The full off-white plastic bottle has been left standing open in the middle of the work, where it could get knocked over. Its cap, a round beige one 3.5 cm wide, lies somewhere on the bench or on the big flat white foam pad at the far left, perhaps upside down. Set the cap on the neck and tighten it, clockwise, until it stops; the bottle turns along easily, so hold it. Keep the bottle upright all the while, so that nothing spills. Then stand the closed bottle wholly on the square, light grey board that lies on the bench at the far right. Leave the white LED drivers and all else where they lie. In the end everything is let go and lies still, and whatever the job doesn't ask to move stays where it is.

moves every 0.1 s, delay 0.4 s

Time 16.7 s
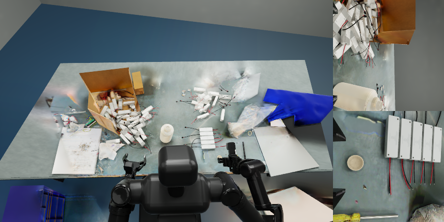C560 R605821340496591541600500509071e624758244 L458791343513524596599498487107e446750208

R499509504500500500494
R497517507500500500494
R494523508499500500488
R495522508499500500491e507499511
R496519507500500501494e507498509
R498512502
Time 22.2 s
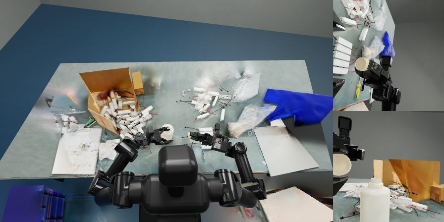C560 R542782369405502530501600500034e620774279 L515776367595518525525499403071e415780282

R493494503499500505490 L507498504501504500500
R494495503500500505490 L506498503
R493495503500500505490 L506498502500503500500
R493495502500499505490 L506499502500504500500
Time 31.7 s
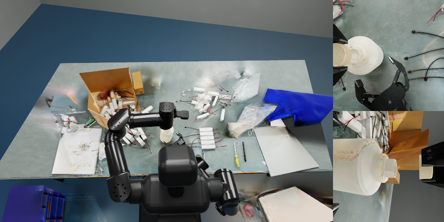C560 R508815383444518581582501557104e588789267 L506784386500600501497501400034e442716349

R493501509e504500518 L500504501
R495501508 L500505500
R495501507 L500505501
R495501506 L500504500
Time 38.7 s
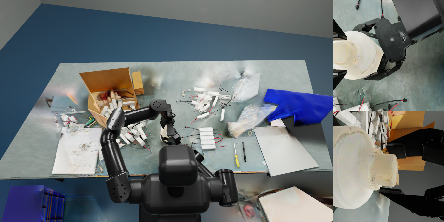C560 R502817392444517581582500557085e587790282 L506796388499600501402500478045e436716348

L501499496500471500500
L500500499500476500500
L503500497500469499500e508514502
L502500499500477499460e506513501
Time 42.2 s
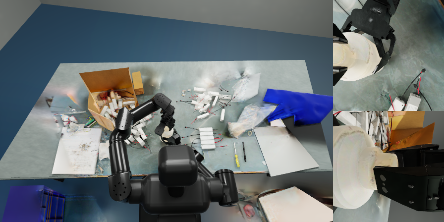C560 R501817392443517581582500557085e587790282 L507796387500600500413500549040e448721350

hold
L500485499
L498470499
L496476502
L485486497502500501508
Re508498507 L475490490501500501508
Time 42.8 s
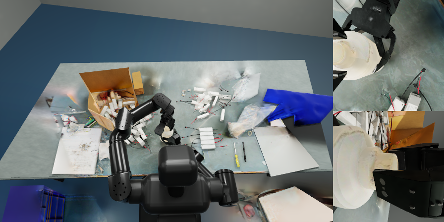C560 R501817392443517581582500557085e587790282 L507796386501600499413501549048e448721350

Re509497508 L468491488500500501511
L467495486500500501507
R507486500500502500490 L466497486500500501509e464503488
R514473499500503500490 L467497486500500500506e466504487
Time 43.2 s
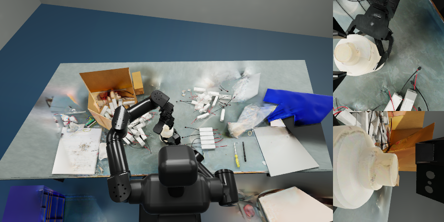C560 R501817392444517581582501557085e588790282 L503787385501600500413501548053e443716349

R512472500 L481498490
R513467500503503502490 L481498491500501500506
R520468498501504502490 L476497489500501500505
R517469499502503502490 L478497492
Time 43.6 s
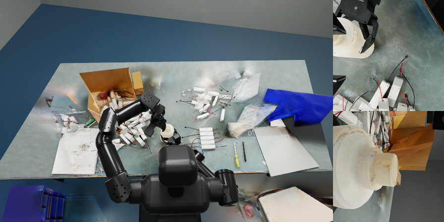C560 R503816391445520581583500556085e591789283 L490785380500600500412500548064e429715345

R519475499502504502490 L490498497
R523480497502505502490 L498499499
R530484497502506502490
R532487497502506502490
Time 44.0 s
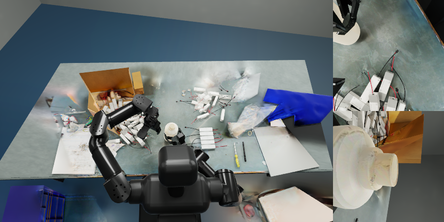C560 R511808391449520583585500552085e597787279 L482784376501600499412501548070e421715341

R533489496502506502490 L498499501
R534490496502506501490 L498499501
R534491496501506501490
R534491496501506502490
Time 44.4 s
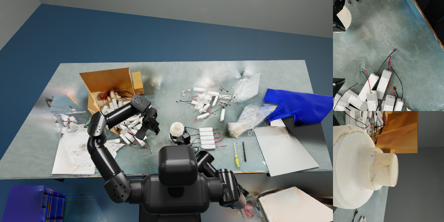C560 R521804389455519587589499546085e602785275 L481784375501600499413501549070e419715340

R534491496502505502490e511490483
R534492497502506502490e509490483
R534491497502506502490
R534491497502506502490
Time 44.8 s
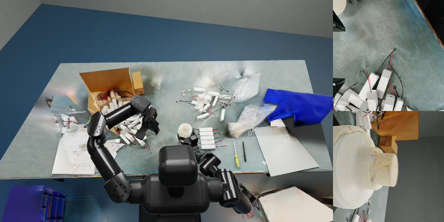C560 R536804387462520590592499539085e609781268 L480784375500600500413501549070e419715340

R534491497502506501490
R534491496502506501490
R534490497502506502490
R534491497502506502490
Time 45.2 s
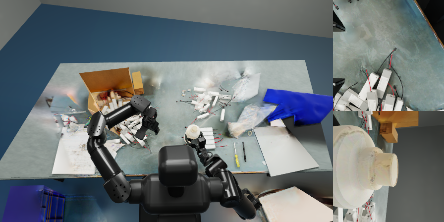C560 R550804385470520593595499531085e613777261 L480784375500600500413501549070e419715340

R534492497502506501490e504491487
R535493497502506501490e503492487
R535493498502507502490
R534492498502507502490
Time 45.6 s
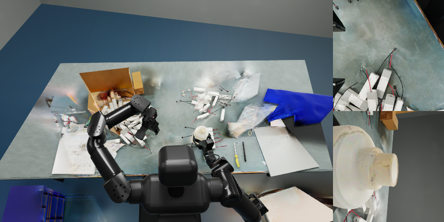C560 R565804383477519595597499523085e617772256 L480784375500600500413501549070e419715340

R534492498502506502490
R535492498502506501490
R535493498502506501490
R534493498502506501490
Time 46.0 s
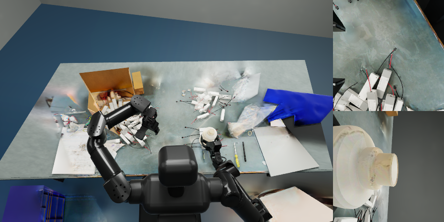C560 R579804381486519597599499515085e618768250 L480784375500600500413501549070e419715340

R534492499502506501490
R534492499502506502490
R534492499502506502490
R534492499502507501490
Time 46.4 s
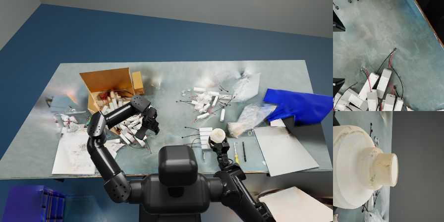C560 R594804379494519598600499507085e620765246 L480784375500600500413501549070e419715340

R534492499503507501490e497500495
R534492499503506501490e496501495
R535492499503507501490
R535491500503507501490
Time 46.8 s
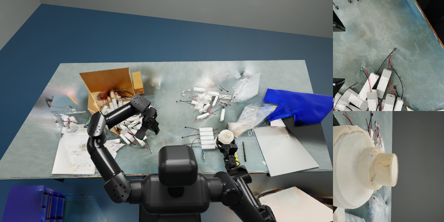C560 R609805377501520598600499499085e620762244 L480784375500600500413501549070e419715340

R535491500503506502490
R535491500503506501490
R535491500503507501490
R534492500503506501490
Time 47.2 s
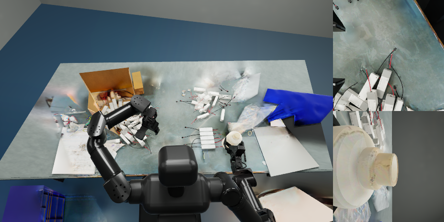C560 R623805375510520598599498490085e619761241 L480784375500600500413501549070e419715340

R534492500503506501490
R535492500503507501490
R535491501503507501490
R535490502503506501490
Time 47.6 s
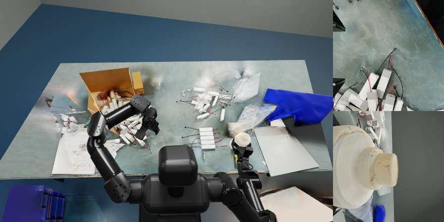C560 R638805372518520596598499482085e619761241 L480784375500600500413501549070e419715340

R534489503503506500490
R535489503503506500490
R535490503504506501490
R535491502504506501490e500507509
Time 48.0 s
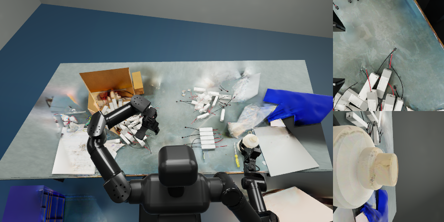C560 R652806370526520594596499473085e619761241 L480784375500600500413501549070e419715340

R534490503504506500490
R536490503503507500490
R535490503503507500490
R535489504503506500490
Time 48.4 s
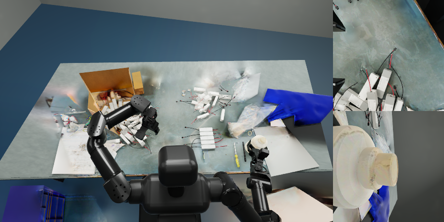C560 R667806368534520592594499466085e620761243 L480784375500600500413501549070e419715340

R535489504504506500490
R536489504504506500490
R535489504504506500490
R536488504503506500490
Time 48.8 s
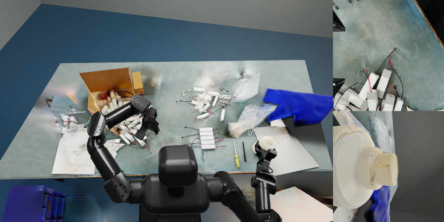C560 R681807365542520589591499458085e621763246 L480784375500600500413501549070e419715340

R535490504503506500490
R535492504504506499490
R532497505504504499490
R526500507504502499490
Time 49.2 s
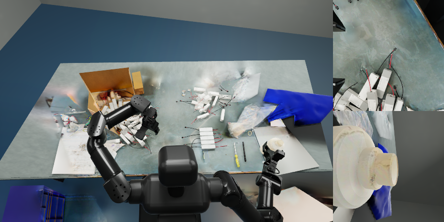C560 R695807363549520585587499451085e623764251 L480784375500600500413501549070e419715340

R519498508503501500490
R515497508503501500490
R513496508503500499490
R511497508504500499490
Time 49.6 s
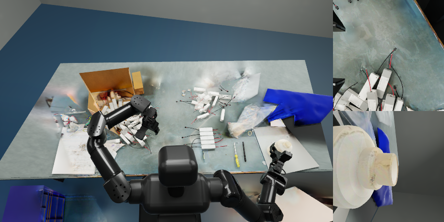C560 R709810361554520582584499445085e624765258 L480784375500600500413501549070e419715340

R510494509504500499490
R508495509503501499490
R507496507
R504496507
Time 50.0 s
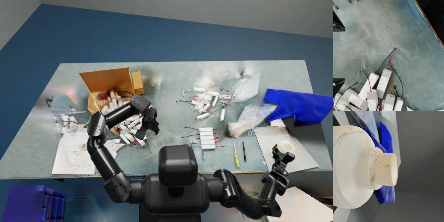C560 R714813360554521582584499445085e625767264 L480784375500600500413501549070e419715340

R502499506
R501502506
R501504505
R500504505
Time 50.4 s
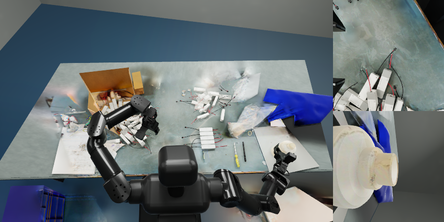C560 R717814361554518582584500445085e625768269 L480784375500600500413501549070e419715340

R499503504
R498503503
R498503503
R498503503
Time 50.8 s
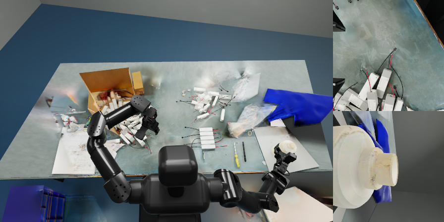C560 R718814362554517582584500445085e625768271 L480784375500600500413501549070e419715340

R498504503
R498504503
R498503503
R498503503
R498503503
R498504503
R498504503
R498503503
R498503503500500501523
R498503503500500501523
R498503503500500501521
R500497505501500500507
R501494505
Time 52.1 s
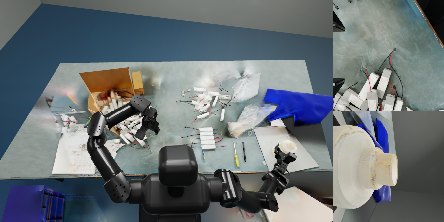C560 R718814362554517582584500445086e625768272 L480784375500600500413501549070e419715340

R501495504
R500497502
R495495493
R490493484
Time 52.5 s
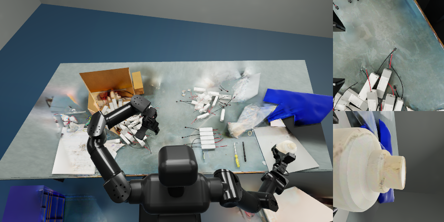C560 R717816362554518582584500445108e625769272 L480784375500600500413501549070e419715340

R484494474
R481493469
R482492470
R485494474
